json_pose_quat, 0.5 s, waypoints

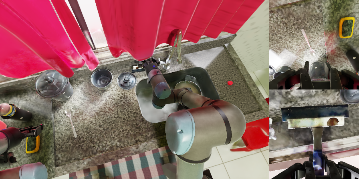R 786 -214 145, 94 1 -35, 5 99 14, 25. L 481 389 251, 37 -14 -92, 19 98 -7, 42. Camera 289 -16 919, 36 -9 -93, -25 -97 0
{"right": {"position": [0.786, -0.214, 0.145], "rotation": [0.570, 0.060, 0.818, 0.047], "gripper": 0.025}, "left": {"position": [0.481, 0.389, 0.251], "rotation": [0.193, 0.089, 0.976, -0.052], "gripper": 0.042}}

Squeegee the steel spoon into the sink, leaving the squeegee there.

{"right": {"position": [0.778, -0.215, 0.150], "rotation": [0.569, 0.071, 0.818, 0.052], "gripper": 0.000}}
